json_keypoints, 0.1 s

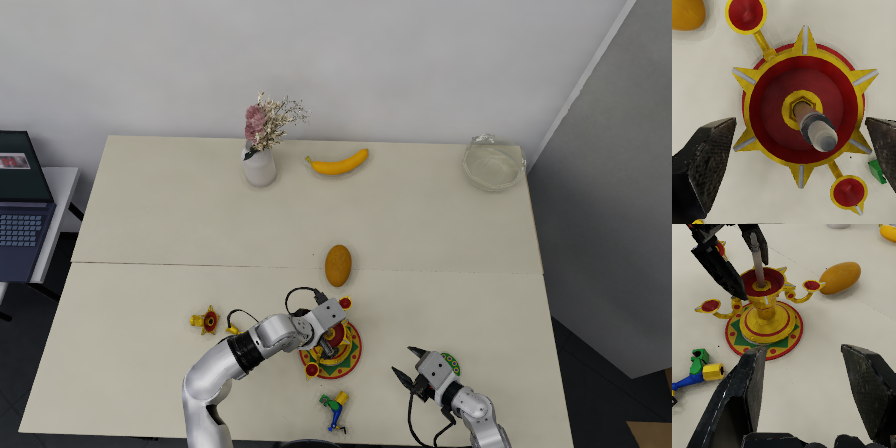R 261 -156 155, 59 69 -43, 76 -65 0, 45. L 323 8 106, 24 -33 -91, -82 -58 0, 81. Camera 72 -42 1107, 46 3 -89, 3 -100 -2
{"right": {"points": [190.7, -238.2, 206.2, 236.6, -134.6, 155.1, 285.9, -176.8, 155.2]}, "left": {"points": [293.9, 47.6, 216.0, 281.4, -20.9, 106.1, 363.6, 37.2, 106.6]}}

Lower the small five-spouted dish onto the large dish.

{"right": {"points": [191.0, -238.5, 206.4, 236.6, -134.6, 155.3, 286.2, -176.9, 155.3]}, "left": {"points": [282.1, 66.9, 243.9, 271.7, -4.7, 135.4, 354.2, 55.0, 136.0]}}
